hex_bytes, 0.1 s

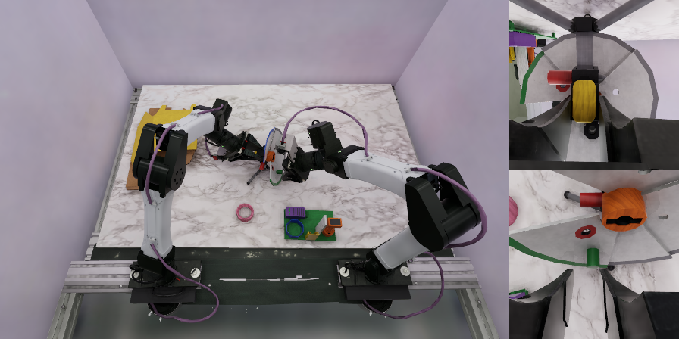R 103 762 406, -73 65 20, 28 3 96, 30. L 24 746 464, 77 61 -20, 27 -2 96, 26. Camera 848, 0 88 48, 100 0 0

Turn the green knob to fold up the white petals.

7FF7FA827800800800A87800800800800800800FFF
